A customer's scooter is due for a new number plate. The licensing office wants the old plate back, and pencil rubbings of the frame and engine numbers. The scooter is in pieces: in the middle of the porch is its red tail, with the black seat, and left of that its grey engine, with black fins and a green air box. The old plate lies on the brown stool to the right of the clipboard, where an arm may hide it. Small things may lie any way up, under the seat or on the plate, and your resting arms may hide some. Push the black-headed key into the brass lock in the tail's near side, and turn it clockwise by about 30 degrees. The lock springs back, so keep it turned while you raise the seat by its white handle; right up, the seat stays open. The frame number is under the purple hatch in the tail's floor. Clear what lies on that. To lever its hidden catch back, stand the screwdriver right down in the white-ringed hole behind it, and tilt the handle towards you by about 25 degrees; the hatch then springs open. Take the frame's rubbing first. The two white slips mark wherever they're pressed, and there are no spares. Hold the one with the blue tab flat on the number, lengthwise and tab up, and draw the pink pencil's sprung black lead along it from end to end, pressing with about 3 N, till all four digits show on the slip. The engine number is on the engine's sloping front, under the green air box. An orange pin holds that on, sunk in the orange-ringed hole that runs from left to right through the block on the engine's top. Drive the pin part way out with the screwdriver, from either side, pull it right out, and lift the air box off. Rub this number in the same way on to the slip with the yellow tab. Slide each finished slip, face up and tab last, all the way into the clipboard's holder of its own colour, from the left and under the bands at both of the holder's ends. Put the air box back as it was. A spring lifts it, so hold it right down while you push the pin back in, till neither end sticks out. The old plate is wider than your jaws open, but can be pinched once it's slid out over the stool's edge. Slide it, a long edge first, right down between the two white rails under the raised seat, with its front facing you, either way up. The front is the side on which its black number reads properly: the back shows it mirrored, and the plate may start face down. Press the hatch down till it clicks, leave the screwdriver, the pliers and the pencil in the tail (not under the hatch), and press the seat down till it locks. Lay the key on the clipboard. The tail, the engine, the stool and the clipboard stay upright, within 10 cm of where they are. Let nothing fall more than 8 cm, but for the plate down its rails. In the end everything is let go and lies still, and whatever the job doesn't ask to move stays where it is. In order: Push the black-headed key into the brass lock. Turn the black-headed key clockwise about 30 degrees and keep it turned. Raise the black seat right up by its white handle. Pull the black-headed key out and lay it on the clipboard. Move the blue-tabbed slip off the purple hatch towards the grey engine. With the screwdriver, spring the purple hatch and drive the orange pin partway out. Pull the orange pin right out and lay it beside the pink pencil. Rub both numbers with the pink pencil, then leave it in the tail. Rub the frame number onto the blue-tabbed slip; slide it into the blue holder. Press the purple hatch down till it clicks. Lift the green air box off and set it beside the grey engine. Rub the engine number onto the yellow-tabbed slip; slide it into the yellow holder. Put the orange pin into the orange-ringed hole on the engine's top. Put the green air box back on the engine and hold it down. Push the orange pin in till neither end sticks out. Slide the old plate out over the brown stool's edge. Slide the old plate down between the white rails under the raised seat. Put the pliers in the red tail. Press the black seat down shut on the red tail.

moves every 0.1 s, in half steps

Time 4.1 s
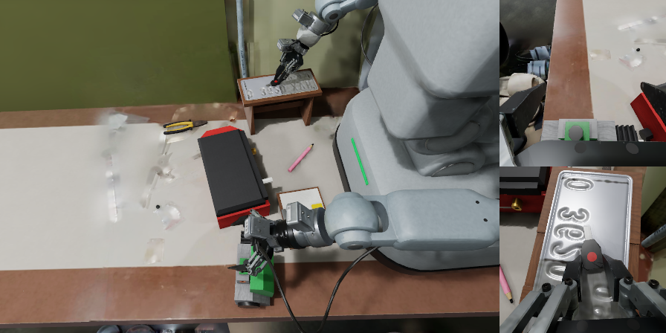C557 R518684465450584480465502594024e637582474 L477676307419558503503499600102e629620300

R499502502500500500477
R499502502500500500477
R499500502500500500477
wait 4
R501486503 L491506518501506498500
R501472503 L483512539505512496500
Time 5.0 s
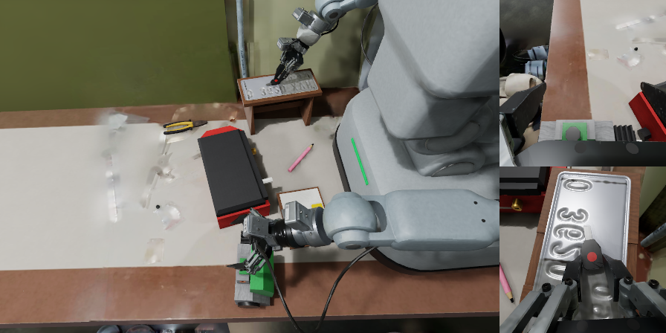C557 R518682465450584480465502594024e638582472 L476677309419559506506498600102e627620298

R505442489501514506490 L483524579495534492482e453506428
R511418479504526509490 L488534608485552490482e432502398
R507446436504530517490e564488410 L516532609469564492475
R496482410506532525490e550506402 L540526598457568497485
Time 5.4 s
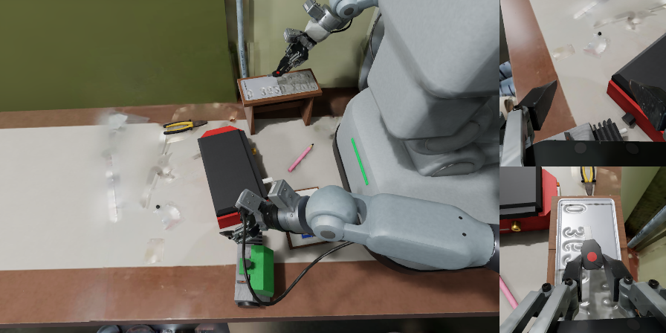C557 R519672459440580494484495599024e647580460 L478683328429566524543513589077e616619280

R495526388498520518490 L558524584455570504482
R490550396498508511490 L561516579456570510488
R482564413500502507490 L568522569456570513484
R487574416496500502490e468550506 L566520568460570515489
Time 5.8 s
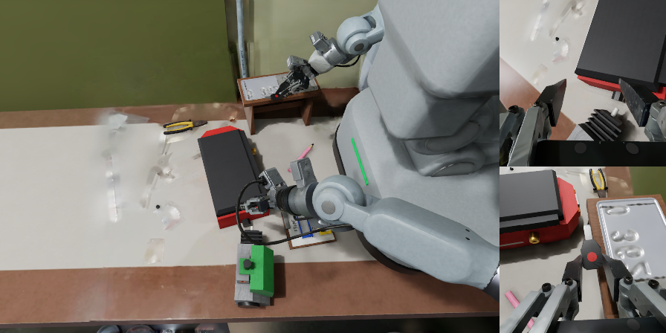C557 R517682440433575498491494599024e648589449 L490687342439571535577543548058e606611262

R485578422496498500490e458552521 L567526559460568518487
R489580424498494496490 L564526559463570521491
R488582429498492492490 L560532555464568527494e467484477
R487584430498492489490 L555536551466566531500e472492487
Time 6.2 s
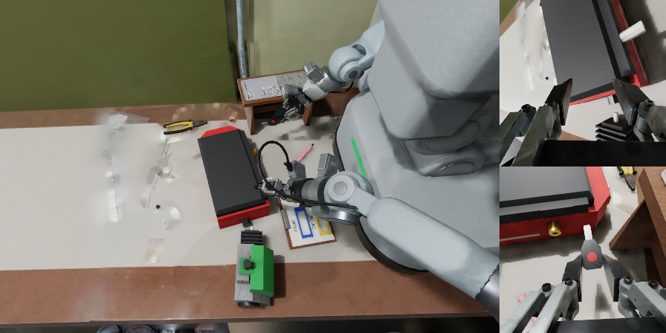C557 R514698425436577494486496599024e639600450 L501692353444570544576565492047e597606254

R488584433495492485490e440560509 L552544549467564534500
R492584434495492482490e433556517 L541546547465562540500
R494562454498492485490 L533550545468554544500
R497544467497496486490 L528550549470550547500
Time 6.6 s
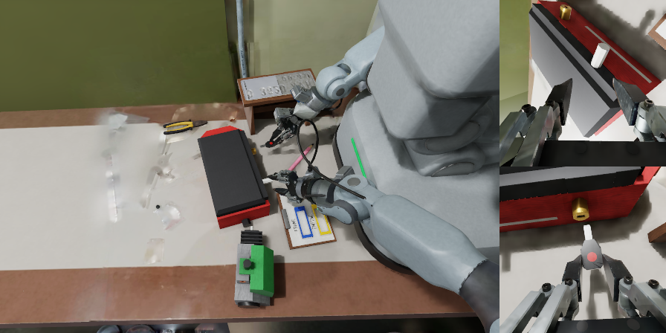C557 R512712414446584489481501598024e629610451 L507700364443564552538576448047e592608255

R498522485497498493490 L521544534478536536500
R498506492e483502523 L513534520486520522500
Re488498526 L501516506493508512500
L503508502
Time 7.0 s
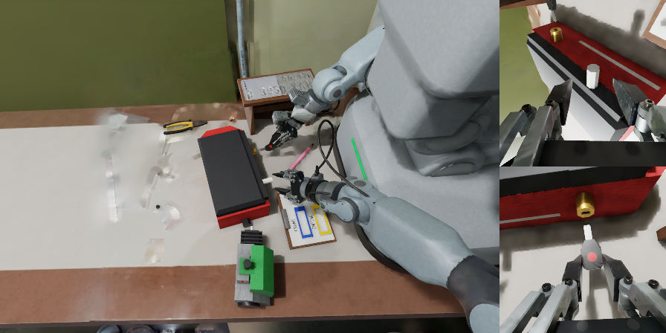C557 R512714413448584487480502598024e626611453 L509705367441560554520575437047e590611258

hold
hold
hold
R493498500504504500490 L495504504
R488496500506506502490 L490510508
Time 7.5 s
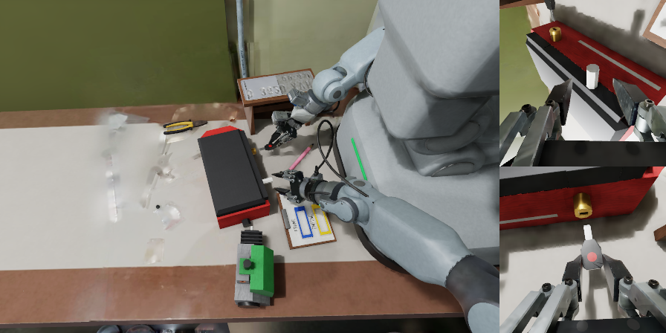C557 R511714413447584490482500598024e625612453 L509705368441560554519575437047e589611258

R493496493 L484518514
R498498496e486500519 L479526518498502499500
R495498497e481502526 L478526517
R490498496 L477524514
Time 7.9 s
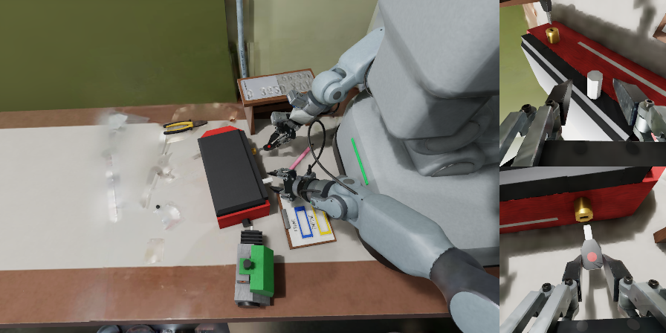C557 R510714412447584491483500599024e623612455 L505710372441560554519575436047e587615262

R484498492 L485520512
R480500494 L490514508
R475500491e470514510 L495508504500500500475
R473502490e466514512 L499502502500500500475
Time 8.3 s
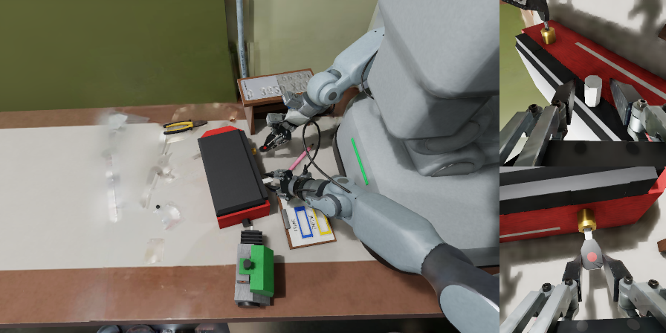C557 R506714411447584491483500599024e620614455 L503712373441561554519575436032e585617265

R475500494 L502500501501500498483
R484500495 L502500501501500498495
R494500498
Re493500507
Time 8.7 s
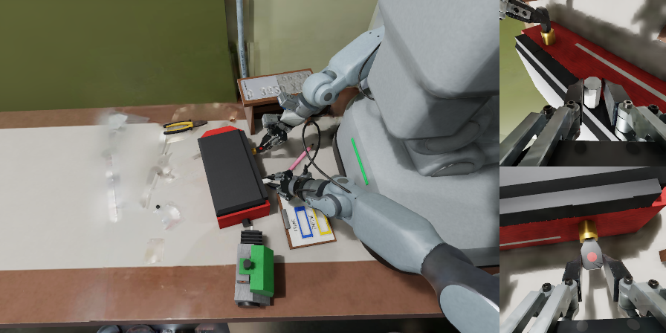C557 R503714410447584491483500599024e617616456 L503712373442561554519575436022e585617265

Re493500507
hold
hold
hold
R500500500500500500514
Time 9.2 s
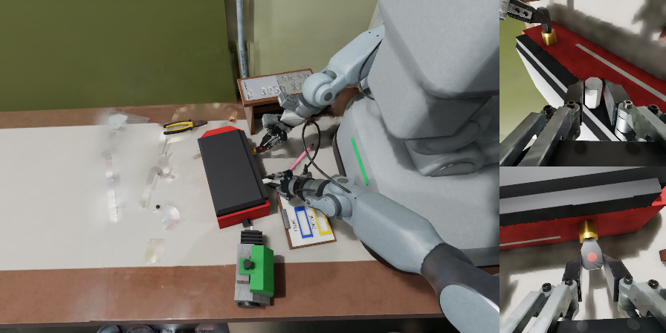C557 R503714410447584491483500599024e616616457 L503712373442561554519575437022e585617265

R500500500500500500514
R500500500500500500512
hold
hold
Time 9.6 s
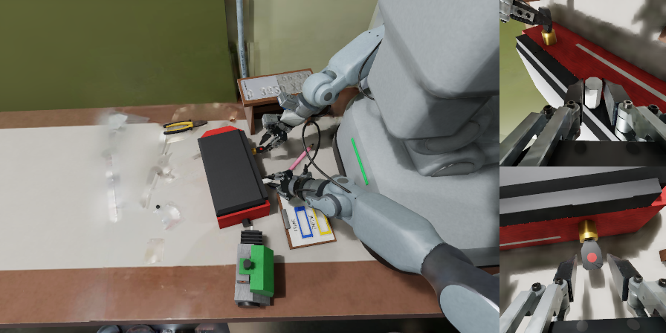C557 R503714410447584491483500599036e616616456 L503712373442561554519575437022e585617265

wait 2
R500502500509498501500
R500502500518494505500
R502504494530490509500
R505508496539488513500
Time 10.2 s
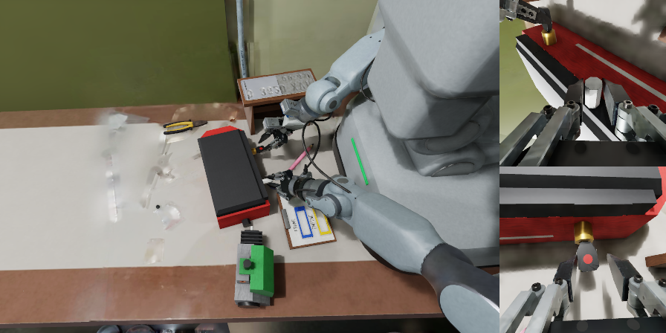C557 R502713411442581504479481596037e615617455 L503712373442561554519575437022e585617265

R508510491531490508500e480512494
R507510493521492504500e479510503
R499502497512494503464
R502502497503498499464
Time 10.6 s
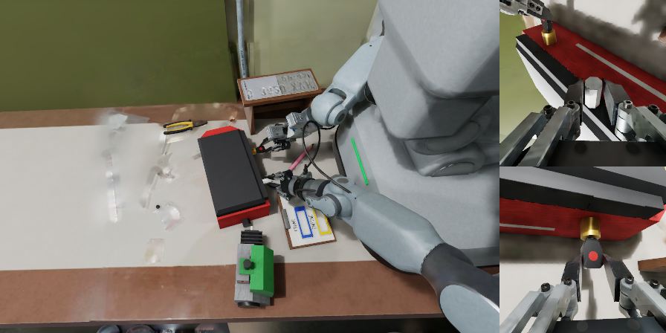C557 R503715410439578512475467591025e612619454 L503712373442561554519575437022e585617265

R500500500500500500476
R500500500500500500477
R500500500500500500477
R500500500500500500477
R500500500494500498490
R500500500488500497490
R501500498474500493490
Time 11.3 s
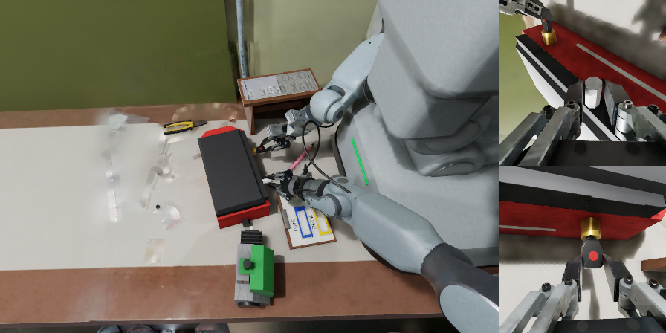C557 R503715410440580506475475593024e612618457 L503712373442561554519575437022e585617265

R501500498463500488490
R501500498458500488490
R500500500458500488490e485472557
R500500500460500489490e480474554
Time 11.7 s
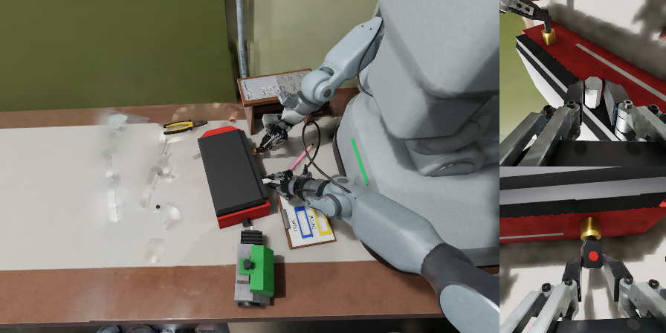C557 R503715410448583481474506596024e610613467 L503712373442561554519575437022e585617265

R501500498461498490490
R500500500472498492490
R500500500483500494490
R501500498490500496490 L498490499501496498500
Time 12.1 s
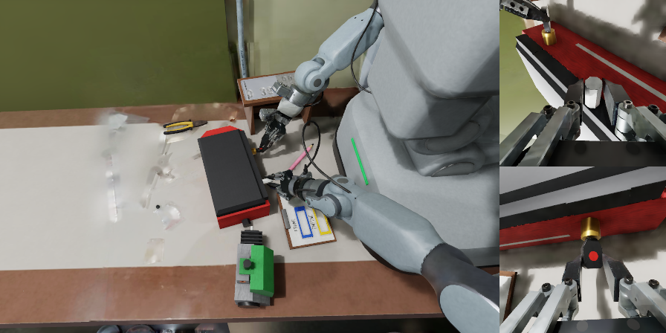C557 R503715410452581466475525594024e608610472 L503712373442561554520575437022e586617265

L497478498505492496500
L496458500514486490500
L493442500519482486500
L488446504514484490500
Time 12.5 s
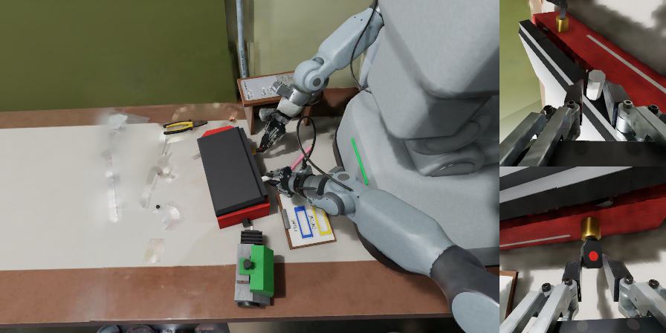C557 R503715410453581465475526593024e608610473 L502705372441562552533577446022e588615263

L490458505510488495500
L493474507507494497500
Re495496508 L496486507
Re495496508 L497492508
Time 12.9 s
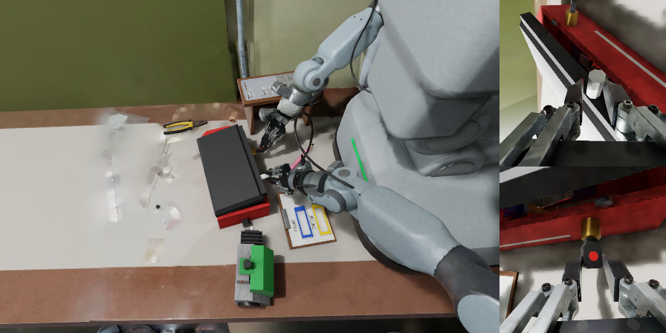C557 R503715410453581465475526593024e607609473 L502702371441562552537578449022e589614262

L497492508
L497492508
L497492508
L497492508
L497492508
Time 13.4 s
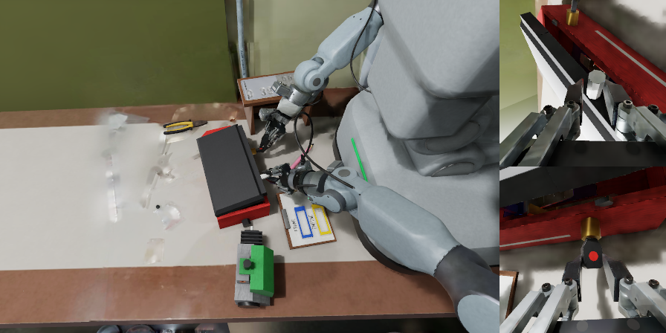C557 R503715410453581465475526593024e607609474 L501701372441562552537578449022e589614262

L498494506
L500496504
hold
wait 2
L493484500508494495500
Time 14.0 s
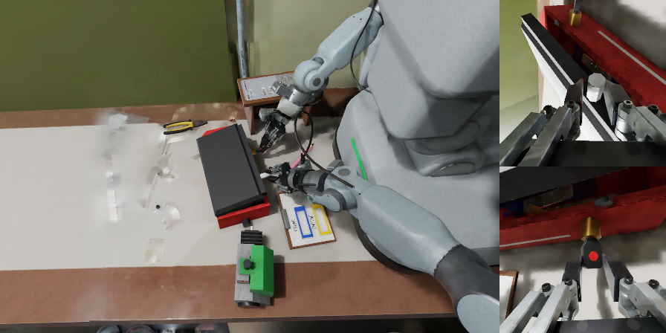C557 R503715410453581465475526593024e607609474 L501700372441561552538579451022e589614262

L485470498514486490500
R500500500500500500514 L469438490526472478500
R500500500500500500513 L455416486536458469500
R500500500505500503510 L439408480544452468500
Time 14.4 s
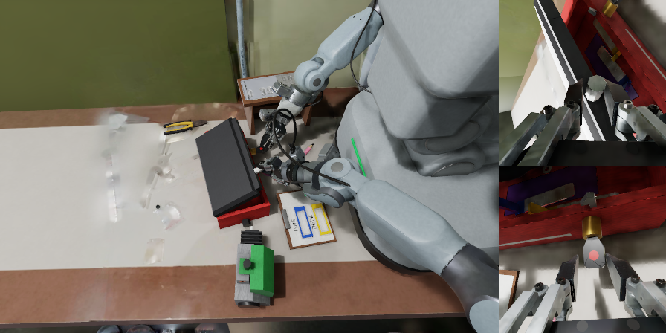C557 R503715410453581465474525593034e607610473 L495688371440561551561577480022e592614262

R498498503513500506500 L436416481546450465500
R498496499522500509500 L432432476547450463500
R498494496530500512500 L428440476546450465500
R500494493522500509500 L426458467544450464500
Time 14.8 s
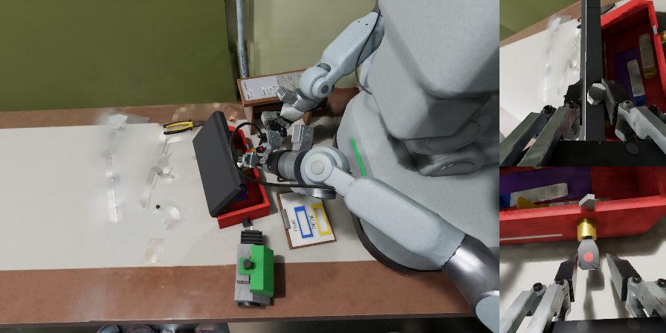C557 R503715411448582479473508596035e609611471 L483675369438560551577559525022e595618268

R500494493513500506500 L421464467547450463500
R497498501508500503465e492502502 L413476462545448462500e502548594
R499498497502500501465e490500508 L408484458545448462500e489550607
R496496502502500501477 L414496460542454467500
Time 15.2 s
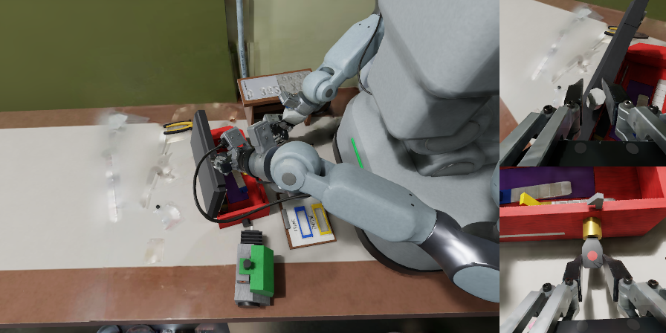C557 R504715410446583483473502596024e608612470 L464666364435559549568517571022e594629288

R496496502500500500478 L419504460534462472500
R502496504499500502478 L430514465527470477500
R508496505501500503478 L437520469522474481500
R522496509 L444526472521476482500
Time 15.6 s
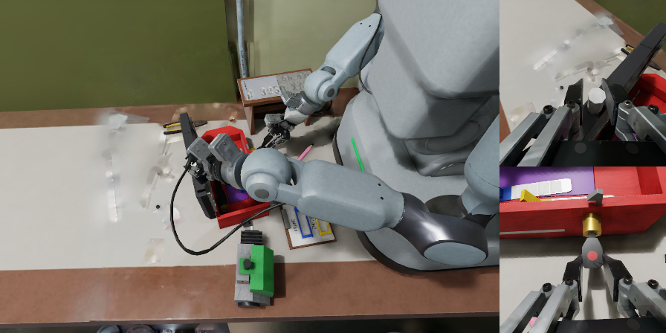C557 R506715410446582483473502596024e609611471 L449666360433557547553492585022e586632301

R532496513 L449530475520478480500e417466381
R528496513 L463528479514484481500e417456325
R517498511 L478542472505490482500e427458350
R505496508 L495546478499494483500e459472419
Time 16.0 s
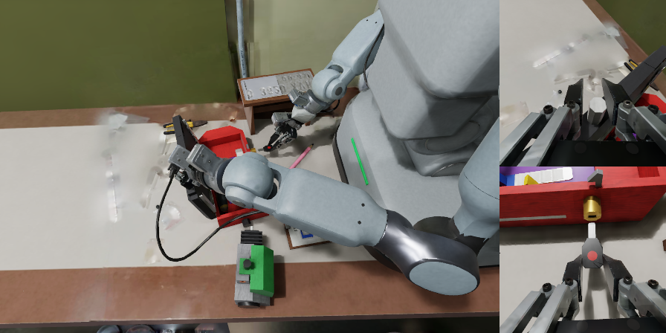C557 R511715412446582483473502596024e612608472 L440665358432557547543479588022e576629289

R498496506 L504532486495500492500
R496496507 L513528494497500493500
R496498507 L514528492497500493500
R497498505 L513528494497500493500
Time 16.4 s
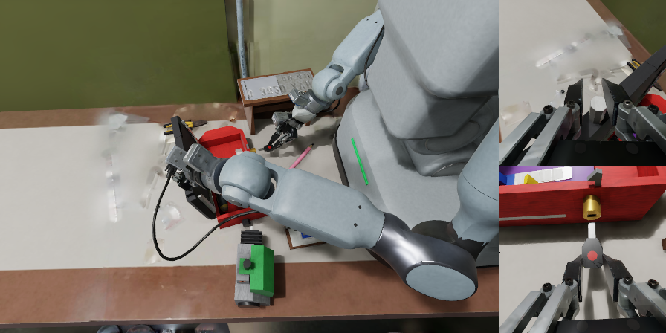C557 R511715412446582483473502596024e612608473 L440666357432557546542480588022e575628287

R497498505 L513528494497500493500
R497498505 L513528494499500494500
R497498505 L516528493499502494500
R498498503 L516528493497502493500
